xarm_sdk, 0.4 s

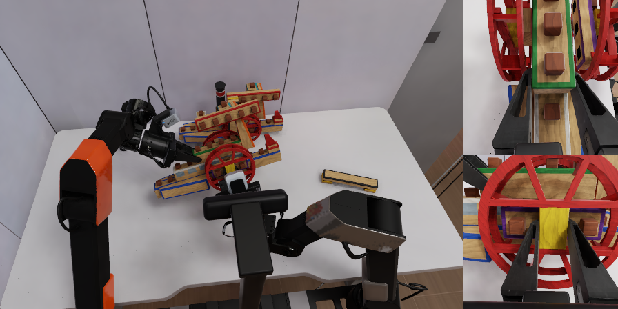R 287 -6 176, 99 14 -8, 15 -98 14, 24. L 351 77 171, -11 -91 -41, -92 -7 39, 31. Camera -175 45 830, 62 -7 -78, -11 -99 0
right.set_servo_cartesian([286.9, -5.5, 176.1, 117.9, -80.8, 70.7])
right.set_gripper_position(210)
left.set_servo_cartesian([350.8, 77.2, 170.8, 136.0, -55.4, -47.2])
left.set_gripper_position(276)

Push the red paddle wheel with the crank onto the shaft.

right.set_servo_cartesian([291.7, -4.4, 176.5, 117.9, -81.0, 70.5])
right.set_gripper_position(0)
left.set_servo_cartesian([350.9, 77.1, 170.9, 135.9, -55.5, -47.2])
left.set_gripper_position(0)
